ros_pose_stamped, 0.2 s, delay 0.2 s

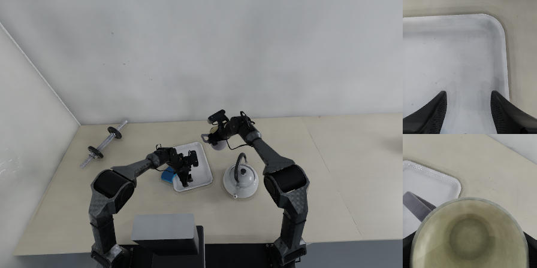R 466 -102 182, 43 29 -86, 57 -82 0, 88. L 334 41 50, 6 -33 -94, -99 -17 0, 49. Camera -83 -31 887, 62 1 -78, -2 -100 -3
right_pose: {position: {x: 0.4657, y: -0.1021, z: 0.1819}, orientation: {x: -0.920, y: -0.286, z: -0.257, w: 0.078}}
right_gripper: {position: 0.0878}
left_pose: {position: {x: 0.3338, y: 0.0414, z: 0.0501}, orientation: {x: 0.753, y: -0.635, z: 0.131, w: 0.111}}
left_gripper: {position: 0.0491}

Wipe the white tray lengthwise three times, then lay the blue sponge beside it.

right_pose: {position: {x: 0.4655, y: -0.1020, z: 0.1817}, orientation: {x: -0.920, y: -0.285, z: -0.257, w: 0.078}}
right_gripper: {position: 0.0459}
left_pose: {position: {x: 0.3406, y: 0.0653, z: 0.0620}, orientation: {x: 0.814, y: -0.555, z: 0.142, w: 0.098}}
left_gripper: {position: 0.0812}
